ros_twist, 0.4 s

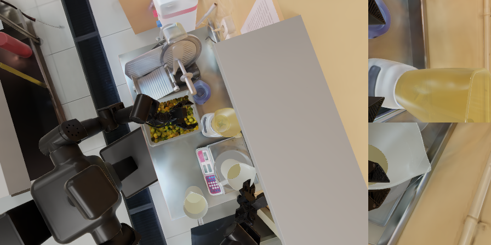R 609 -395 300, 54 22 -81, 34 -94 -3, 8. L 545 70 294, 75 -24 -61, -31 -95 0, 103. Camera 438 12 1362, 2 5 -100, 87 -49 0

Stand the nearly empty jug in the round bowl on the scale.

right_twist: {linear: {x: 0.000, y: 0.002, z: 0.006}, angular: {x: 0.00, y: 0.00, z: -0.01}}
right_gripper: {position: 0.043}
left_twist: {linear: {x: 0.003, y: 0.000, z: -0.002}, angular: {x: 0.00, y: 0.00, z: 0.00}}
left_gripper: {position: 0.103}
